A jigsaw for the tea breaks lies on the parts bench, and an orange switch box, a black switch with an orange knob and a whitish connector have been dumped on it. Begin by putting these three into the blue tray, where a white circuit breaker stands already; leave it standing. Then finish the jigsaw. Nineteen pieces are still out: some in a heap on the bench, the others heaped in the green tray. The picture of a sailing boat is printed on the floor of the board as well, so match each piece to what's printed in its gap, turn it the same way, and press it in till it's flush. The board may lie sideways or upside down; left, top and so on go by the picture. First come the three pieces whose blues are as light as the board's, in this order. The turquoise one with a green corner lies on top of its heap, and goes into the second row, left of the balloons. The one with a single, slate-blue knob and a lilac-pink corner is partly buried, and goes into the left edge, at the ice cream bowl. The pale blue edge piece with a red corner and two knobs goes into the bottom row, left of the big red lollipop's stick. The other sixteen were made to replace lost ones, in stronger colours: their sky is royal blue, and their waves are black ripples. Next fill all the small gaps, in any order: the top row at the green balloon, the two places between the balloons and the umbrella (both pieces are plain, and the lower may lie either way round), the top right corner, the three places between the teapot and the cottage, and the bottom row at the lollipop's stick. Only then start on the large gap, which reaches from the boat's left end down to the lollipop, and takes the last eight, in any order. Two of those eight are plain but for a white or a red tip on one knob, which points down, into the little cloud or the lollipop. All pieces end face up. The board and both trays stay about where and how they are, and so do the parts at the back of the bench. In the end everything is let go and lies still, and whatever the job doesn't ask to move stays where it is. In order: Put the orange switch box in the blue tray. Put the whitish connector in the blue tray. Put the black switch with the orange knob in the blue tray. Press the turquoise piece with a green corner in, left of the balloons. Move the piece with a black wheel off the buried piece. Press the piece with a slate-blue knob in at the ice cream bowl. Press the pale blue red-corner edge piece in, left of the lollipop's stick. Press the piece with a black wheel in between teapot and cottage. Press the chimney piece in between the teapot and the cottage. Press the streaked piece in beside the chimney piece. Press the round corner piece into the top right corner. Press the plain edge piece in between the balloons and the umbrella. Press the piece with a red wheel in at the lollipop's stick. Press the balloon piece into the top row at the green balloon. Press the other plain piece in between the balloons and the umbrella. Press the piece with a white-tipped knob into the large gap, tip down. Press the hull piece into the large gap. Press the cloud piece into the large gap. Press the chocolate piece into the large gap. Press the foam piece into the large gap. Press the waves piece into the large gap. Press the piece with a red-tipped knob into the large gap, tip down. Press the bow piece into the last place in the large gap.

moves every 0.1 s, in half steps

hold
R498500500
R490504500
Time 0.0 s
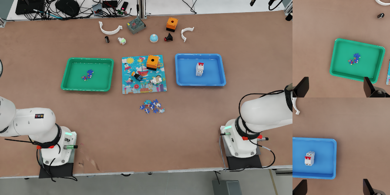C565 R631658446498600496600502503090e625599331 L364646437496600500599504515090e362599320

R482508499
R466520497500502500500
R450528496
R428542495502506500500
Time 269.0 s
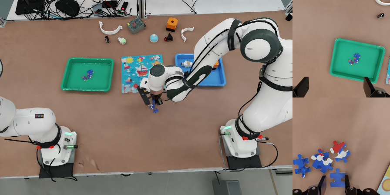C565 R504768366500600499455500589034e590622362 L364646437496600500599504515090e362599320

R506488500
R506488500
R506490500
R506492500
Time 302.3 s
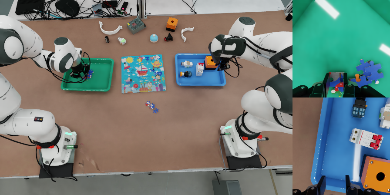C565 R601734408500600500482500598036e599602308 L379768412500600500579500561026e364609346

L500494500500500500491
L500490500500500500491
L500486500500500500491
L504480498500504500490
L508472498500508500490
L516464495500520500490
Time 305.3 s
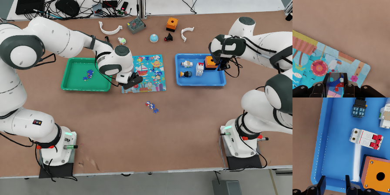C565 R601734408500600500482500598036e599602308 L463760391500600502410500456026e382616352

L570528493496572500490
L556520496496558500490
L546514498496550502490
L536508500496538502490
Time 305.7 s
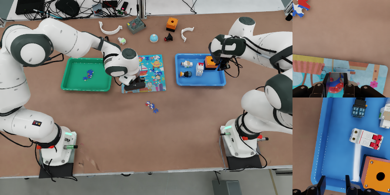C565 R601734408500600500482500598036e599602308 L471765389500600501401500483026e385622358

L528504501498528500490
L522500501498520500490
L514496503498514500490
L512494503498510500490
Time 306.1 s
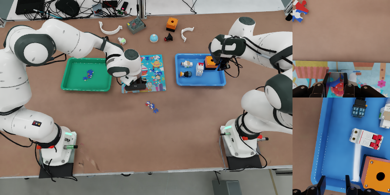C565 R601734408500600500482500598036e599602308 L473766389500600501400500491026e386624359

L508494502498508500490
L508494502496506500490
L508494502496506500490
L508494502496506500490
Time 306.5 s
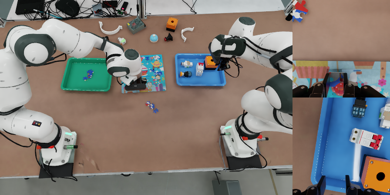C565 R601734408500600500482500598036e599602308 L473765389500600501400500493026e386624359

L506494500
L504496500
hold
hold
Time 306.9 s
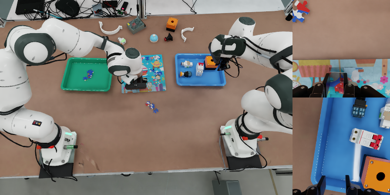C565 R601734408500600500482500598036e599602308 L474765390500600500400500495026e386624360

hold
L500500494
L500498494
L500498496
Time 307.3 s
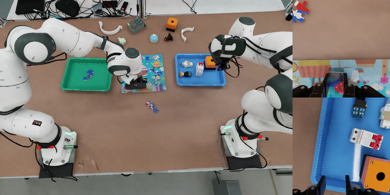C565 R601734408500600500482500598036e599602308 L474765390500600500400500495026e385625361

L500498496
hold
hold
hold
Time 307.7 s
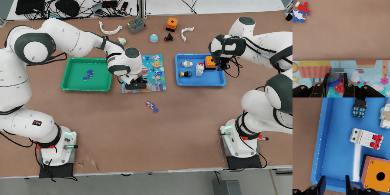C565 R601734408500600500482500598036e599602308 L474765390500600499400500494026e385625361

hold
L500502500502498502490
L500506498
L502508498
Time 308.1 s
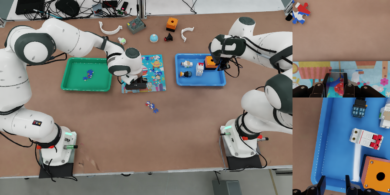C565 R601734408500600500482500598036e599602308 L474765389500600499400500495026e386625361

L502512500502496500490
L500514502
L500516504502494500490
L502514504502494500490
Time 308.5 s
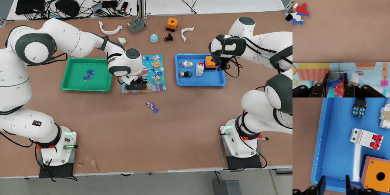C565 R601734408500600500482500598036e599602308 L474766389499600499400499495026e386625361

L504514504
L506512504
L506510504
L506508506
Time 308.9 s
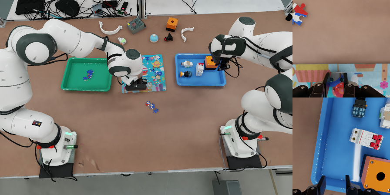C565 R601734408500600500482500598036e599602308 L473767388499600499400499494026e386625361

L508508506
L508508506
L508506506
L504504504
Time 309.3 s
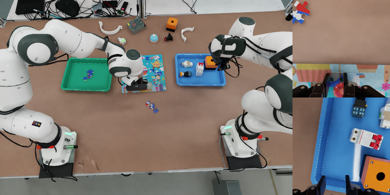C565 R601734408500600500482500598036e599602308 L474767389499600499400499492026e387626361

L502502506
L500500506
L498500504
hold
